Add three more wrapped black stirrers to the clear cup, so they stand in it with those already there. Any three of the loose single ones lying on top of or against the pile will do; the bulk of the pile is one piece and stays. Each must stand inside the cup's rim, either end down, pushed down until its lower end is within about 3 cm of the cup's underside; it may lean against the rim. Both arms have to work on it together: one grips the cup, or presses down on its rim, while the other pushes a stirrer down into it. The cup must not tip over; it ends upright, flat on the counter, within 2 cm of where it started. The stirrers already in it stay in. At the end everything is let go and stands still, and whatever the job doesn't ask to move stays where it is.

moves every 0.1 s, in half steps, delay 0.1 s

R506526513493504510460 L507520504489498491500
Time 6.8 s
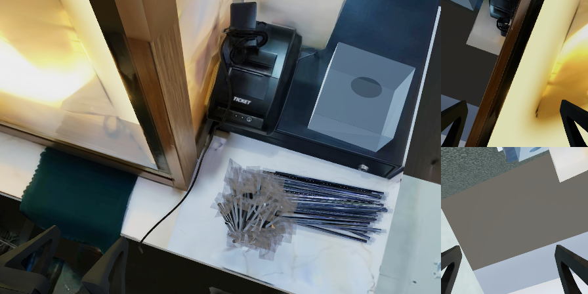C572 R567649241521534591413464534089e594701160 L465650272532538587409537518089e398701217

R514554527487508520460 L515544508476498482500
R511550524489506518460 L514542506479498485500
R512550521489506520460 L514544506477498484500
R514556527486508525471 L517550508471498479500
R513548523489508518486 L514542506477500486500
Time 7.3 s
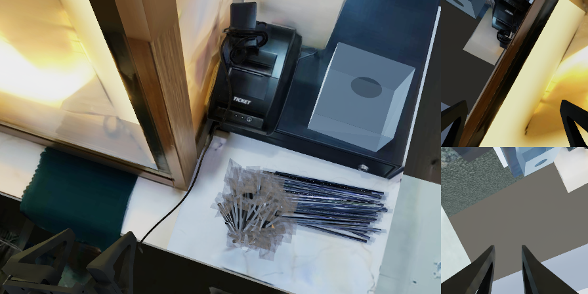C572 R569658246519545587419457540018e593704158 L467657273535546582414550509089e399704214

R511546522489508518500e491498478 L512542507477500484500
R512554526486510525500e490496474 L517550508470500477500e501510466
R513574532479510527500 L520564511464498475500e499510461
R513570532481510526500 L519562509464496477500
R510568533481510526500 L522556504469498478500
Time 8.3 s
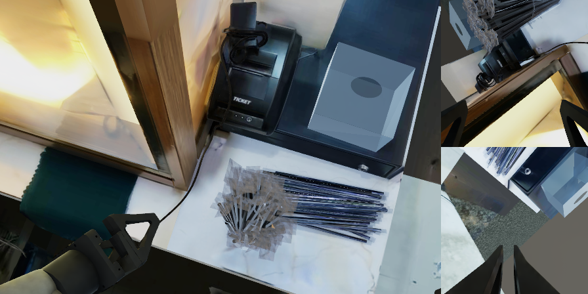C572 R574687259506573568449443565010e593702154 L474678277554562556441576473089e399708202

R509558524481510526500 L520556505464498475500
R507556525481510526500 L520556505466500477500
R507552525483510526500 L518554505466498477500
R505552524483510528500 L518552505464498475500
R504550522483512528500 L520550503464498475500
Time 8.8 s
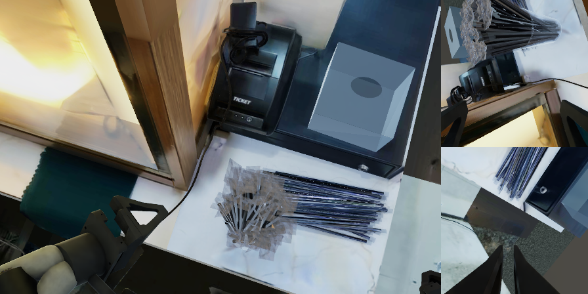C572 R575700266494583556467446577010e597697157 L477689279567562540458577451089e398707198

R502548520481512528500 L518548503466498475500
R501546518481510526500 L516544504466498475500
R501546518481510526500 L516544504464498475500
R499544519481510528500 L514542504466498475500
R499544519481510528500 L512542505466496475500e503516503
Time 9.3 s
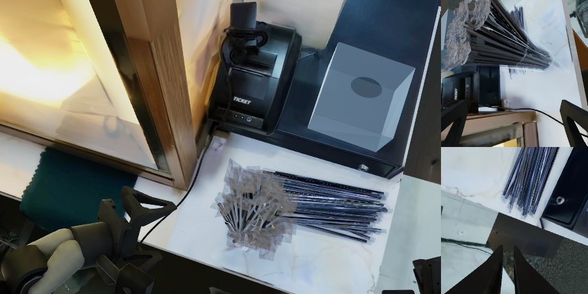C572 R576712271478587543486453587010e600693162 L481700281579556524475567430089e398707197

R499542517483512526500 L512540505466496475500e503520503
R499540517483512526500 L511532503469496474500
R498538515481510526500 L511530503470496475500
R500538515481512526500 L509534504466496475500
R496536514481512526500 L508536506464496475500e506524505
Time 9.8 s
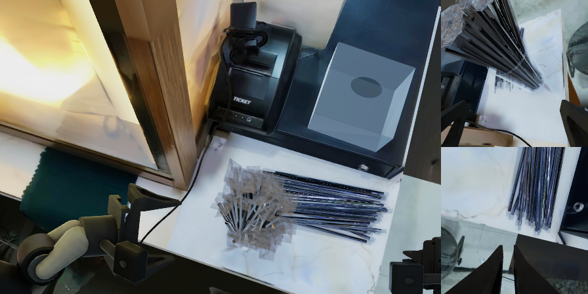C572 R575721275461586532502466594010e603689169 L484708282590542513490549414089e398710198

R495536512481510526500 L509536504466496475500e510530505
R495534512481510526500 L509524504470496475500
R495532512483510526500e512470528 L509524504470498477500
R495522506488508516500e511474518 L507518502481498485500
R494498508495504512500 L505518503482498487500e508522500
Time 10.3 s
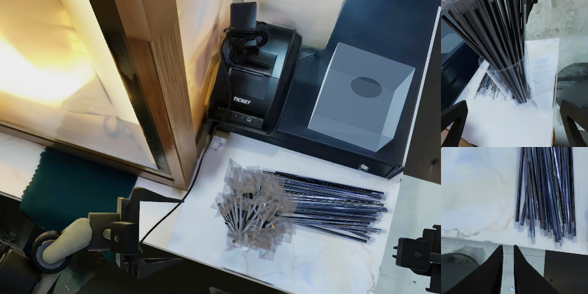C572 R574732277445581521517486598010e605685175 L486715284596526507500525403089e399714199

R495484518498506513500 L506518500478498483500e512526499
R500514508490508515500 L504516501481498485500
R498520501491504511500 L504508499489500491500
R497512503495504510500 L504510499487500491500
R497512503493504510500 L502512501484498488500e510518497
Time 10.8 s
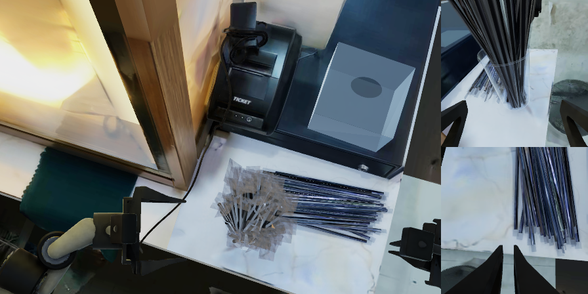C572 R573731279438576520521491597010e606681179 L487719284598518505503512401089e400717199

R496516501489506514500 L503514503483498486500e512522497
R497516503489506514500 L503510503485498486500
R497512503495504510500e502480514 L502508499490500493500
R500508500e502484508 L501506498493500496500
hold
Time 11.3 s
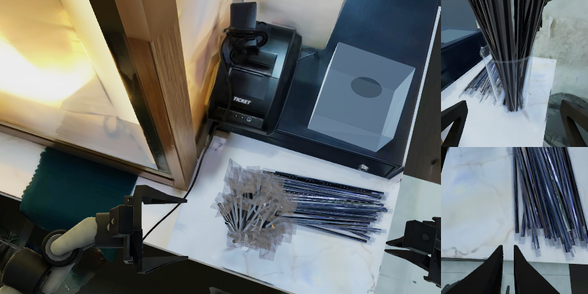C572 R573735280432571518526500597010e606678182 L487721285599510505504502400089e401720200

R497488503
hold
hold
hold
hold
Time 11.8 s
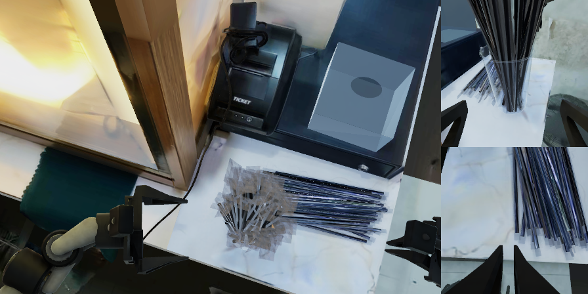C572 R572735280432571518525500597010e606677183 L487721285599509504504501400089e401720200

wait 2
R478512511 L517520501500496500500
R456524521500498500500 L534540503500492500500
R445532520 L546546501502492501500
R453534516496494499500 L553540497503494503500
R466534512 L557530502503492503500
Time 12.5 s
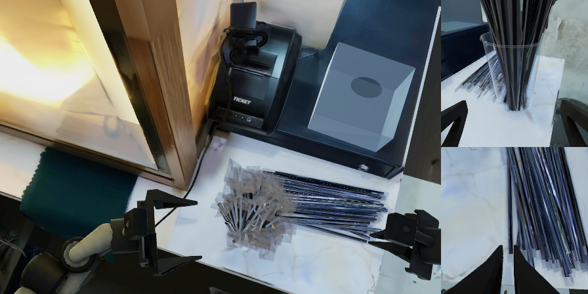C572 R565738284431571518524499597010e605674189 L493729286599508511511498401089e401720202

R474532510 L560522505505492503500e498496542
R485526506e492480529 L560512505504492501500e498494549
R490520503e493476527 L557504508504492501500
R498512501 L550494508507494502500
R496504499 L546490509507496502500
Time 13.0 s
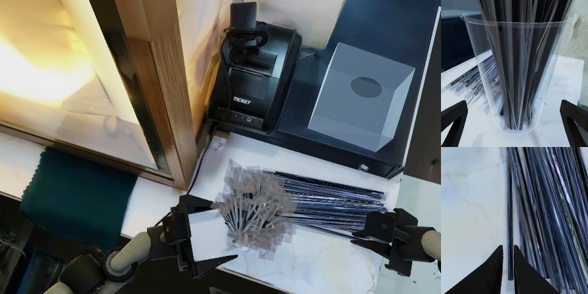C572 R560744285431571517524500597010e604670196 L507736287598509519520497402089e401719211

R497506497500502500500 L540488509507500502500
R499510496500504500500 L536490510
R501508496e499488504 L520490511
R504506499e497488505 L505494509
R502500501499500498495 L497498505502498501494
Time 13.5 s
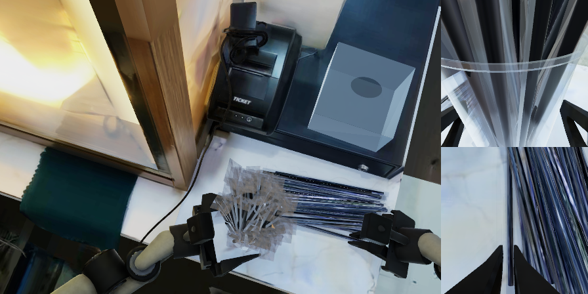C572 R560746285431571518525500597010e604670196 L516734288598509519519499402089e403719219

R499498502500500500495 L499500504502498501494
R501498502500500500495 L499498502502498501488
L499498502502498499488
L499498502502500499488
L499498502502500499488e498492507
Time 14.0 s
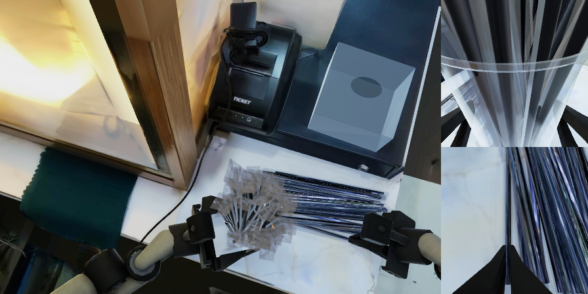C572 R560746285432571518525500597004e604669197 L515734288598509520520500402075e403719219

R500500500500500500504 L501498502502500499494e497492505
L500500500500500500494
R512498497 L500502500500500500494
R525496493 L500502500500500500504
R550496485
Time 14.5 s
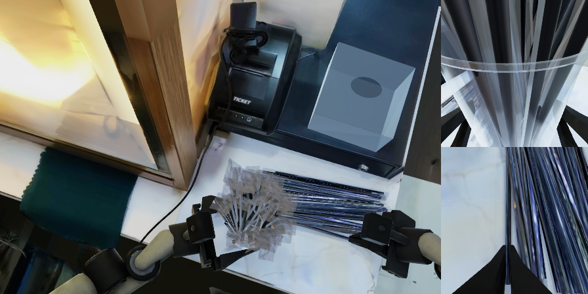C572 R560745285431571518525500597004e604669196 L515734288598508520520500402075e403719219

R571498479 Le492480515
R558498485 Le490476517
R547492482
R545492474
R544494473
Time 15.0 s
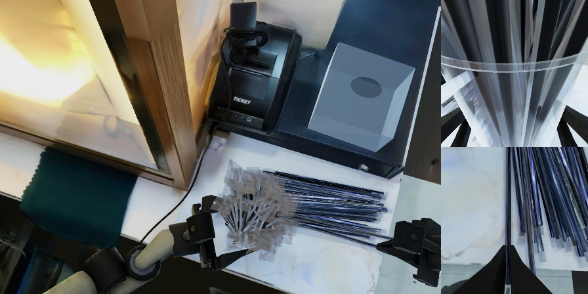C572 R573744280432571517525500597004e605672189 L515734289598509520520501402075e402716221

R528496483 Le492478515
R516494483 Le491474519
R508494477
R503496474
R501494481
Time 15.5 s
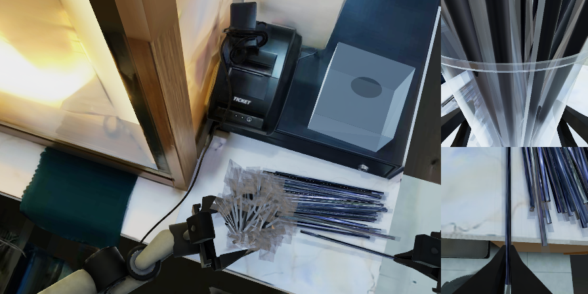C572 R578742275432571518525499597004e606677181 L516734288598509520520501402075e401714223

R504496484 Le494478516
R502498485 Le493474519
R502498485
R500496487
R500498487
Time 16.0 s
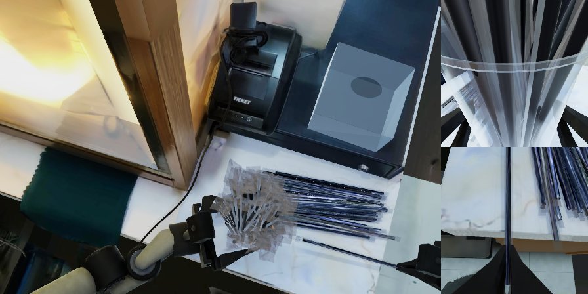C572 R579740272432571518525499597004e606686174 L516734289598508520520501402075e400711225

R499502490 Le495482512
R500508494 Le497482511
R499508496
R501506496
R501504496
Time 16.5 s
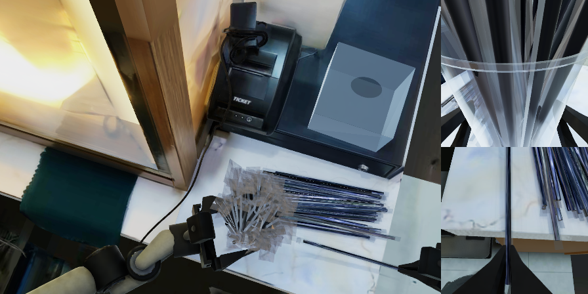C572 R579740271432570519525499597004e605689172 L516734288598508520520500402075e400709227

R501506496
R499504496
R499504498
hold
hold
hold
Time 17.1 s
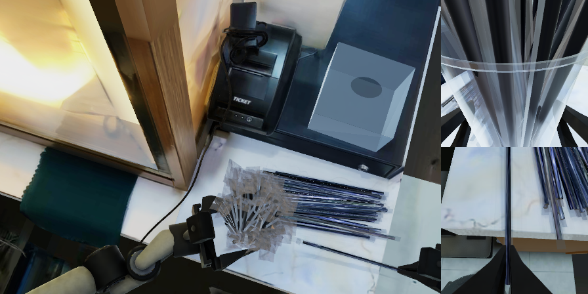C572 R579740271432571518525500597004e605688173 L516734288598508520520501402075e400709227

R507478517512490490500
R514456535522478483500
R518440549527474480500
R520432553527474478500
R508436548525474478500
R504438549525474478500
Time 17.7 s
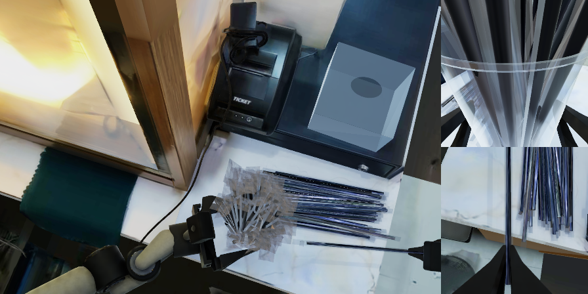C572 R581730279438577519505480598004e606674181 L516734288598508520520500402075e400709227

R496434549527474480500
R491436546525474480500
R484436546526474482500
R482434547526474482500
R477434544525474480500
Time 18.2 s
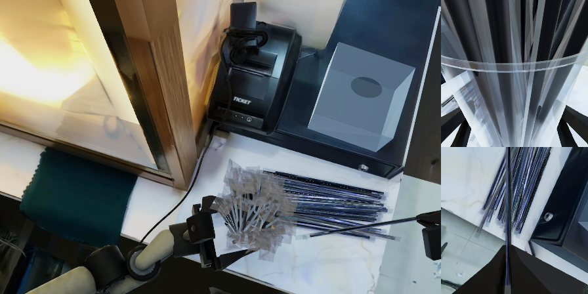C572 R580713290447582524478460589004e603661191 L516734288598508520520500402075e400709227

R473432543525474480500
R468432541527472480500
R464432540527472480500
R459434537525474480500
R456434536525474480500
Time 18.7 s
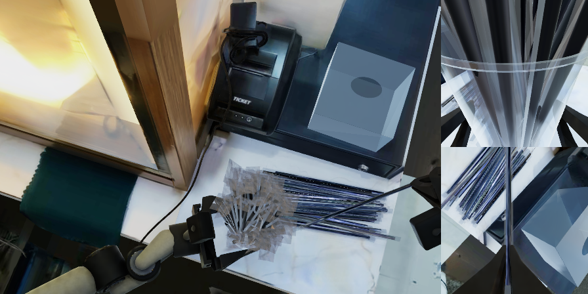C572 R572697300455584531451448570004e599653199 L516734288598508520520500402075e400709227

R453436530527472480500
R448434528527472480500e481482522
R445436524527472480500
R444442521526472482500
R444454514524472481500
